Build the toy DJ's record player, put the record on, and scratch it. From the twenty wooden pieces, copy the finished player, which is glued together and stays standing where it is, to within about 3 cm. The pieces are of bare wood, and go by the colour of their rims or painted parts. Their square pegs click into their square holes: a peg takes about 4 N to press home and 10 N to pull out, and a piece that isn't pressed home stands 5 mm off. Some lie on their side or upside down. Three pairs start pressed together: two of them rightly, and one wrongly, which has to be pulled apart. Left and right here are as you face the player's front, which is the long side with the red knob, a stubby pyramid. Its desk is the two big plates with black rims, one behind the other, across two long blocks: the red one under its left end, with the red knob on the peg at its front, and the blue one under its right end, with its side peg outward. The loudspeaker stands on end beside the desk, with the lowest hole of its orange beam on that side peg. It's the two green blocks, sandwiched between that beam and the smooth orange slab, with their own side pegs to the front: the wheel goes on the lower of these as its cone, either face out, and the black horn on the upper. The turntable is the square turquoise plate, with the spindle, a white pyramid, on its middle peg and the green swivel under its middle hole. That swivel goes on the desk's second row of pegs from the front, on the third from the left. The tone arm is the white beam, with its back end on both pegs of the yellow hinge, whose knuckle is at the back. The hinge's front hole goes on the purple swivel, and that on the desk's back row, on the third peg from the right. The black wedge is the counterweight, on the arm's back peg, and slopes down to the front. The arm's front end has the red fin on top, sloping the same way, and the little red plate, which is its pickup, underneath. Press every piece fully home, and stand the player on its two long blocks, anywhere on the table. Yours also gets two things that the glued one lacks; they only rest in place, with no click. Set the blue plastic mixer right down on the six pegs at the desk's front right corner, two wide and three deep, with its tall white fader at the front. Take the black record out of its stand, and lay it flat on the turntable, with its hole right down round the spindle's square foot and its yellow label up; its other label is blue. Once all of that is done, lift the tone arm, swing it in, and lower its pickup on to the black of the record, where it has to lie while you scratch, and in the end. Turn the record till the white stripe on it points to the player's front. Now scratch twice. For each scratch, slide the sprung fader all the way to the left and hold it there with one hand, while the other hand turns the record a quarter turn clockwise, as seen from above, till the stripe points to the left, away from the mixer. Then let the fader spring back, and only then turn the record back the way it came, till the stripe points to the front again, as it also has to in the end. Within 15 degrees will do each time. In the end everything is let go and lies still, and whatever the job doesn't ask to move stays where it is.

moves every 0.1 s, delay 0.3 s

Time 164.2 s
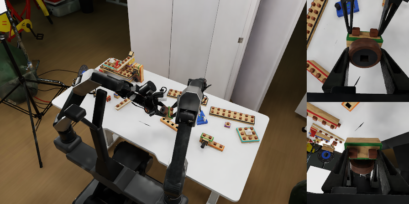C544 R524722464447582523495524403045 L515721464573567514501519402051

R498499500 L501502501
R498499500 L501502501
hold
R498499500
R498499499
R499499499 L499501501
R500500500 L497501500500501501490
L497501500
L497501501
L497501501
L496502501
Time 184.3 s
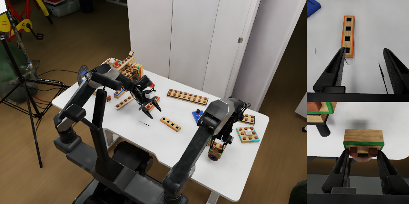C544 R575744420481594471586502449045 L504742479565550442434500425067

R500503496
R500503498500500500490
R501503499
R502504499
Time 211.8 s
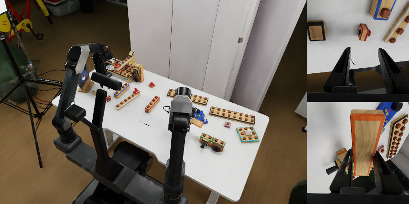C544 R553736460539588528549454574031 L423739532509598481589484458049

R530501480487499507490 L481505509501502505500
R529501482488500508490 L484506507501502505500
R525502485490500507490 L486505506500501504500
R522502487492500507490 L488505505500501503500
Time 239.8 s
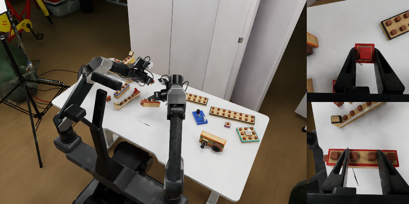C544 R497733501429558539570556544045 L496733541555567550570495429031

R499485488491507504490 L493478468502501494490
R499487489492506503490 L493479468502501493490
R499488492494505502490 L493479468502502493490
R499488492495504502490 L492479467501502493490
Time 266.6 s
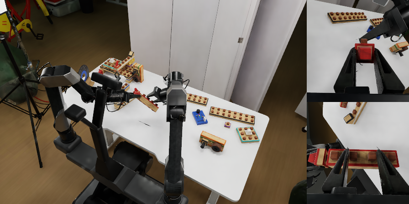C544 R496723490431562537567574501045 L480711485585531542552458426031

R501503499 L502497503
R500503499 L501497502
R500503499 L501496502
R500503499 L501496502
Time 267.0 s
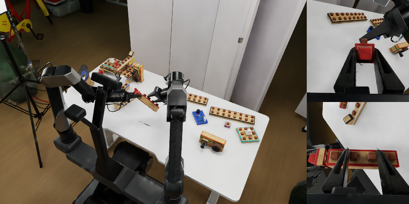C544 R497723490431563537568574501045 L480711485585530542552458426031

R500503499 L501496502
R500503499 L501497502
R500503499 L501496502
R500503499 L498496501499498499490
R500503499 L496496501499496499490
R500503499 L498494500500497499490
R501503499 L501492501
R502503499 L502495502
R502503499 L503497503
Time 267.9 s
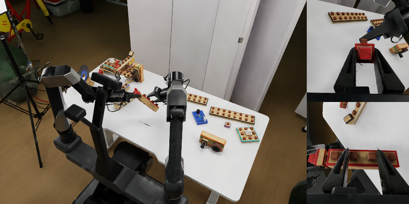C544 R496723490431562537567574501045 L480711485585531544553457427031

R502503499 L502497503
R501503499 L502497502
R500503499 L501497502
R500503499 L501496502
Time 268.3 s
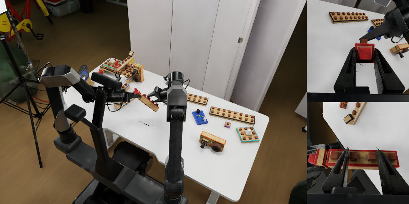C544 R497723490431563537568574501045 L481711485584531544554457427031

R500503499 L501496502
R500503499 L501497502
R500503499 L501497502
R500503499 L500496502
R500503499 L498496501499498499490
R500503499 L496496501499496499490
R500503499 L498493501500497499490
R501503499 L501492501
R502503499 L502495502
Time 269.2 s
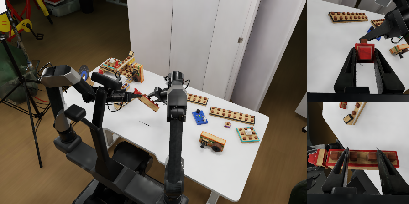C544 R496723490431562537567574501045 L480711485584532545555456429031

R502503499 L503497503
R501504499 L502497503
R501503499 L501497502
R500503499 L501496502
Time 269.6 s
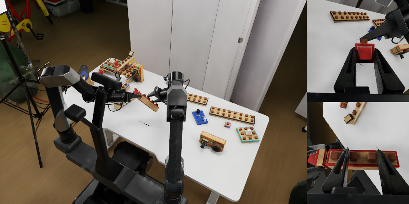C544 R497723490431562537567574501045 L480711485583532545555456429031

R500503499 L501496502
R500503499 L501497502
R500503499 L501496502
R500503499 L501497502
R500503499 L501497502
R499503499 L498496501500498498490
R499503499 L495495500499496498490
R500503499 L498494500500497498490
R501503499 L501492501
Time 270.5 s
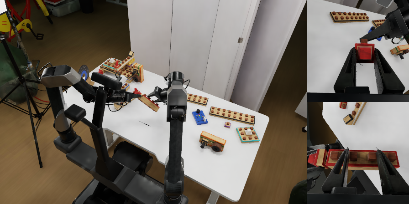C544 R497723490431563537568574501045 L481711485583532545555456429031

R502503499 L503495502
R502503499 L503497503
R501503499 L503497503
R500503499 L501497502
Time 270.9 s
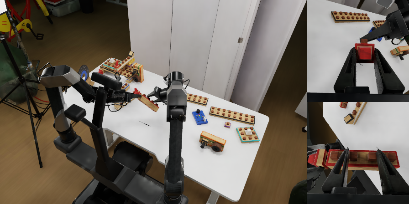C544 R496723490431562537567574501045 L480711485582532547557456431031

R500503499 L501496502
R500503499 L501496502
R500503499 L501496502
R500503499 L501496502
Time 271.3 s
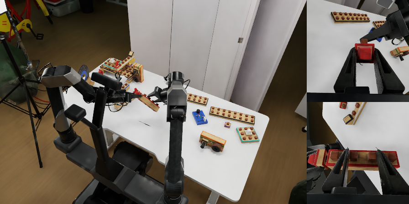C544 R497723490432563537568574500045 L481711485582532547557455431031

R500503499 L501496502
R499503499 L501496502
R500503499 L498496501500498499490
R500503499 L496496500500497499490
R500503499 L498494500
R501503499 L501492501
R502503499 L503495502
R501503499 L503497503
R501503499 L502497503
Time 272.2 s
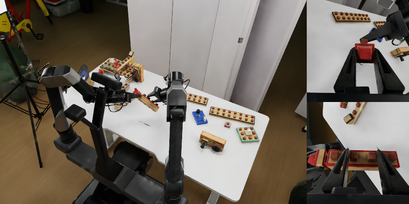C544 R496723490431562537567574501045 L480711485581533548558456432031

R500503499 L501497502
R499503499 L501496502
R500503499 L501496502
R500503499 L501496502
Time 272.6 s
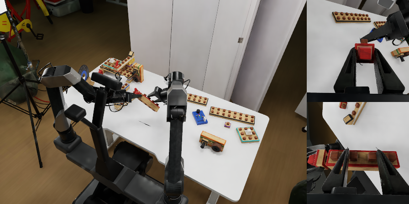C544 R497723490432563537568574500045 L481711485581532548558456432031

R500503499 L501496502
R499503499 L501496502
R500503499 L501496502
R500503499 L498496501499498499490
R500503499 L496496500499497499490
R499503499 L498494500
R501503499 L502492501
R502503499 L503495502
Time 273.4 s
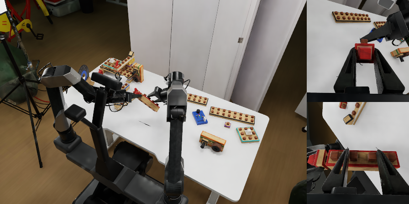C544 R496723490431562537567574501045 L480711485581533549559455433031

R501503499 L503497503
R501504499 L503497502
R500503499 L502497502
R499503499 L501496502
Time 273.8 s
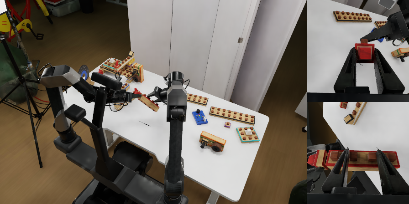C544 R497723490431562537567574501045 L481711485580534550560455433031

R499503499 L501496502
R499503499 L501496502
R499503499 L501496502
R499503499 L501496502
R499503499 L501496502
R499503499 L498496501
R499503499 L496495501500497499490
R499503499 L498493500
R500503499 L501492500
R501504499 L503495502
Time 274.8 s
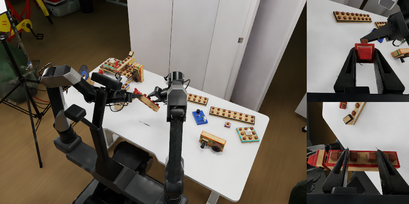C544 R497723490431563537568574501045 L481711485580533550560455434031

R501504499 L503497503
R501504499 L503497503
R500503499 L502496502
R499503499 L501496502
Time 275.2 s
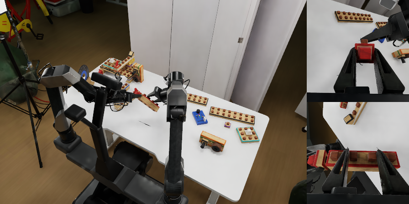C544 R497723490431562537567574501045 L481711485579534551561456435031

R499503499 L501496502
R499503499 L501496502
R499503499 L501496502
R499503499 L501496502
R499503499 L501496502
R499503499 L498496501
R499503499 L496495500500498498490
R499503499 L498494500
R500503499 L501492500
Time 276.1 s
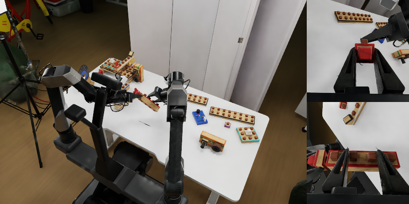C544 R497723490432563537568574500045 L481711485579534551561455435031

R501503499 L503494501
R501503499 L503497502
R501503499 L503497502
R500503499 L502496502
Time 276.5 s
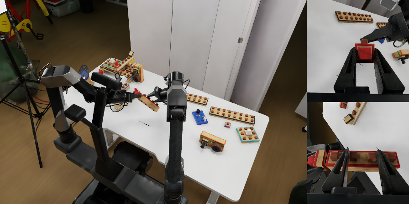C544 R497723490431562537567574501045 L481710484578534552562455436031

R499503499 L501496501
R499503499 L501496502
R499503499 L501496502
R499503499 L501496502
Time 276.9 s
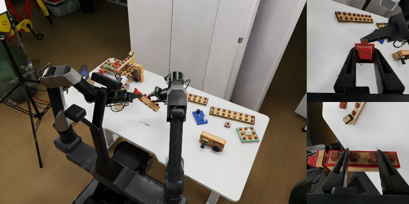C544 R497723490432563537568574500045 L481711485578534552562455436031

R499503499 L501496502
R499503499 L501496501
R495495500502498501490 L502507499500501501490
R490487501504497503490 L503517497499502504490
R490488501504497503490 L502515497499502504490
R488486500504496503490 L502516495501501504490
R485483499505496503490 L502518494502500503490
R485485498504496503490 L501519494498503507490
R485486497503496503490 L501519493494507512490
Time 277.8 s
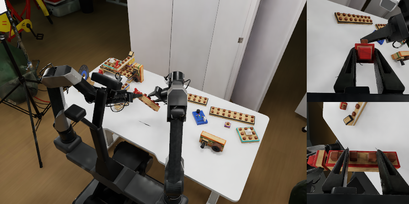C544 R497722491432562538568574502045 L481710485579532553562454436031

R485485497503496504490 L500518494497504511490
R485484498504496504490 L500516494503500507490
R485485498504496503490 L501518494501502503490
R486486497503496503490 L501520494496506501490
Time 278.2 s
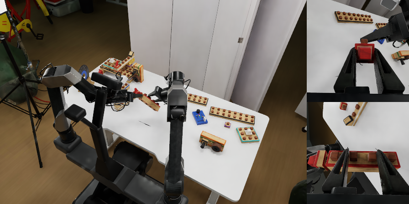C544 R497723491431562538568574502045 L482710485578535552562455436031

R489491497501497502490 L501515495497505502490
R492494497501498501490 L500510496499502503490
R495496498500499501490 L501507497500501503490
R496498498500500500490 L501505497501500503490
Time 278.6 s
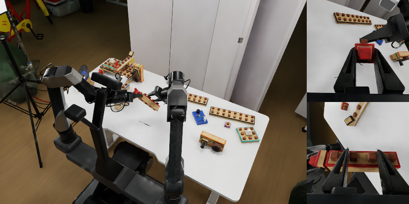C544 R497722491431561538567574502045 L482710485580532551560452436031

R498500498 L501504498
R500502498498501500490 L500503498501500502490
R502505498 L500500499
R503506499497501499490 L500499499501499501490
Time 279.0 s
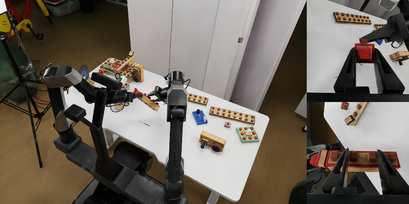C544 R497722491431561538567574502045 L482710485579532551561453436031

R502505499497501499490
R502505499
R502504499
R501504499
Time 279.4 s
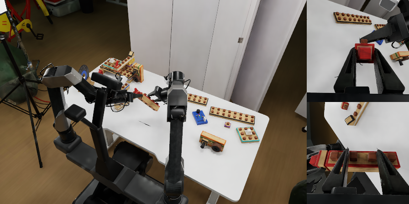C544 R497722490431561538567574502045 L482710485579532552561453436031

R501504499
R501504499
R501505499
R501505499
R500501502500501499490 L502506494500503502490
R499497504502501500490 L505510488499505503490
R495493503503499501490 L504514487499506505490
R492490503503498502490 L503518487499506506490
R490488502503498502490 L502520486500505508490
R488486502504497503490 L503521486500505510490
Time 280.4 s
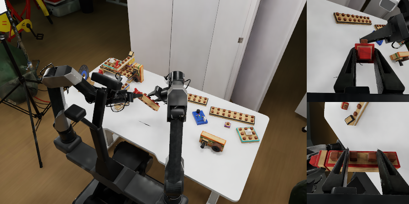C544 R497722490431561538567574502045 L482710485579532552561453436031

R488487501504498503490 L503521487499506507490
R489488501504498502490 L503521487497508503490
R489487501504498502490 L503520486496508506490
R489486501504497502490 L502519486497507510490
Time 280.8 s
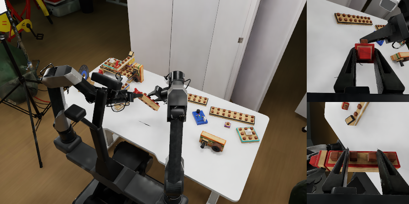C544 R497722491430561538566575502045 L482710485578532553562454437031

R489486501504497503490 L503518486500506508490
R489486502504497503490 L503519487502504504490
R492490501503498501490 L503516488501504503490
R495494501502499500490 L503513488500505504490
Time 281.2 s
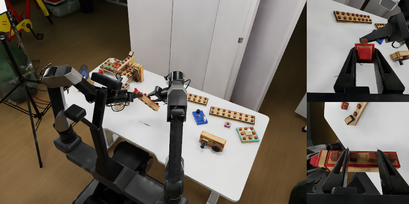C544 R497722491431561538567575502045 L482710485579533552561453436031

R496496501501500500490 L504511489499505504490
R498498501 L504508489499505504490
R500500501500501500490 L504506489499505503490
R501502502500502499490 L503505490499505503490
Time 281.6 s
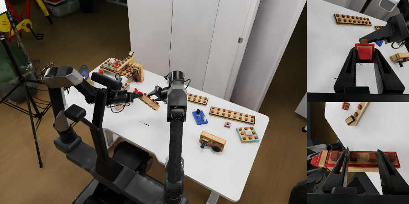C544 R497722491430561538567575503045 L482710485579531553561453436031

R503503503 L503503490499505502490
R502502502 L503502490499505502490
R502501502 L503502490499504501490
R502501502 L503503490500504501490
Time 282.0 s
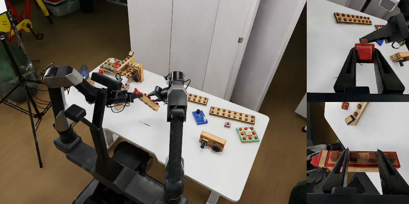C544 R497722490430561538566575502045 L482711485579532552561453436031

R502500503 L503503490500504501490
R502500503 L503503490500504501490
R502501503 L503502490500504501490
R502501502 L503502492499504501490
R502501502 L502502492500504501490
R501500502 L502502493500503501490
R501500502 L502501493
R501501502 L502501494499503500528
R501501502 L502501494499503500528
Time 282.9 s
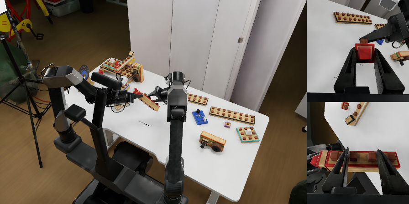C544 R497722490431561538567575502045 L482711484579532552561454436031

R501500502 L501501495500502500522
L499500503500498500505
L499499505
L499500504
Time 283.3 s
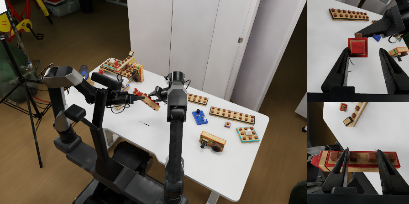C544 R498723491432562539568573501045 L483711481581533548558454433056

L499500503
L498498502
L496498501
L491494500
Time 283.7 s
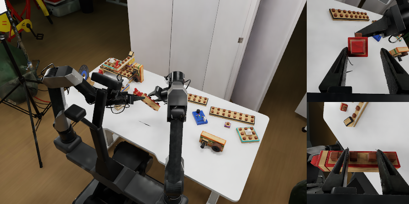C544 R498722491432561539567574502045 L483711482581533549559454434057

L487489499501499500500
L482483504502498502500
L478482509502497505500
R493502496503496499490 L480481519502497509500
R487504493507492499490 L483481528502497513500
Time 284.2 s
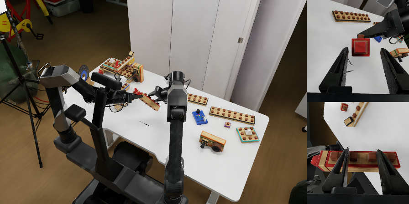C544 R497722491432561539567574502045 L478709482579535551562456434057

R477505488510488499490 L485487534501496515500
R470501486513486498490 L486492535501496515500
R467501487514486498490 L488500535500496515500
R466502489514485498490 L489505535498497515500
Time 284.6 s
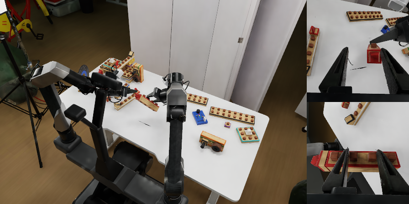C544 R493724489429559538567573514045 L471704491569547554571470436057

R467505491514485498490 L490512535496497515500
R467506494514486499490 L491514535496497514500
R467508495514486499490 L491516534496497513500
R467510496514485499490 L490518533495497513500
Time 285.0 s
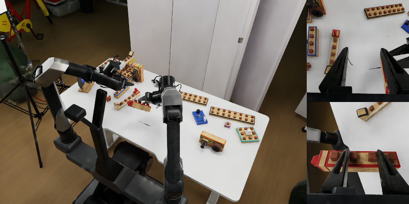C544 R481725486423554534564565542045 L466705504556561555577485438057

R466511496513485499490 L489519532494498512500
R466513496513486499490 L489519531493498511500
R466513496514486500490 L489521531493497510500
R466513495514486501490 L489521530493497509500
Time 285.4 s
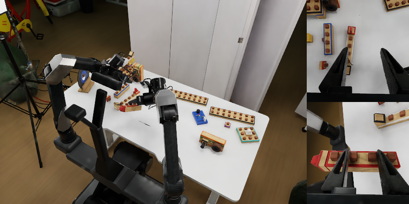C544 R468726485417548529553552567045 L462711517543574552580495440057

R465514496514486500490 L489523529492498508500
R464515496514486500490 L489523529492498507500
R463514498514487501490 L491525529493498506500
R464513500514487502490 L492526527493499506500
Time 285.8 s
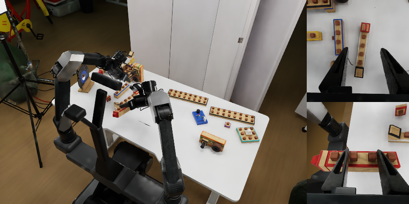C544 R455730484412542522538535586045 L458719528532583545582500442057

R465514501513488502490 L493526525493499505500
R467514503512490502490 L493525523494498504500
R471513503510491501490 L494522519495498503500
R475512503509492501490 L494520516495499502500
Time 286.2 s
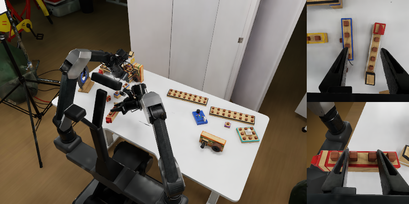C544 R441735484408537513521518596045 L455729538524589537582501443057

R480511502507494501490 L495516513496500502500
R484511501506496501490 L495515511497499502500
R487510500504496501490 L497513508497499501500
R489509500504497501490 L497511507
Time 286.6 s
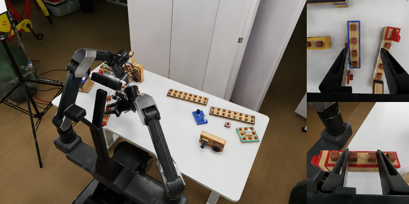C544 R431740485406534508510506599045 L453736544521592532583501444057

R492508500503498501490 L497509506498500501500
R494508500503498500490 L497508505
R496508500 L498508504
R497507500 L498509503
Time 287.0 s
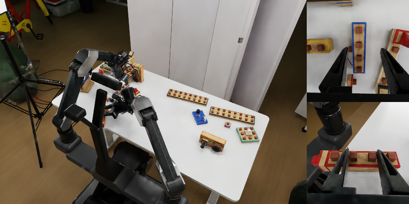C544 R427744485406533506506502600045 L452741547519593530583501445057

R498507500 L499508502499500500500
R498507500 L498510500
R498508499 L499509500
R499509499 L499509499
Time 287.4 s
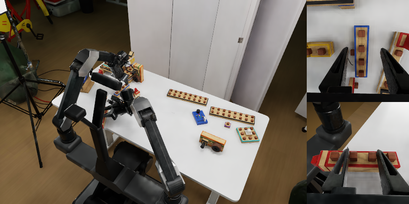C544 R427746485406533505505500600045 L452743548519593530583500445057

R500507499 L499507499
R500504499 L499504499
L499502500
hold
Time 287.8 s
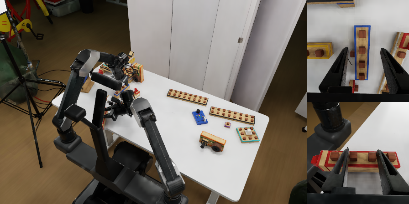C544 R426748485406532505505500600045 L452745548519594530583500445057

hold
hold
hold
hold
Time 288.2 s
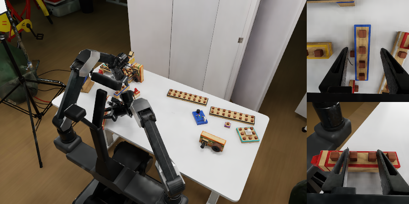C544 R426749485405532505505499600045 L452745548519594529583500445057

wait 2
R499500499500500500514 L497498495493500504500
R499500499500500500510 L494496490487500508500
R501499500500500500507 L495494492488500508500
R503496502 L495493492489500507500
R507491502 L495494492491500506500
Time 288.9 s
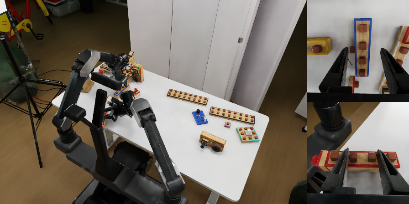C544 R426749484405532504505500600054 L450746545513597519583500445057

R511486502 L495495493494500504500
R520476505501503500500 L496497493495500503500
R527472507500506499500 L496497494495500503500
R533474508500510496500 L497500496496500503500
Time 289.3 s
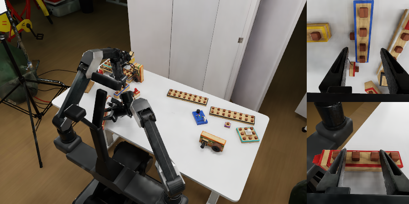C544 R427748484406533504504500600054 L447744542504600506583500445057

R535478508500512495500 L497502497497500502500
R536482506499513494500 L498504498
R538485505498513494500 L499505499
R539486502498513494500 L500506499
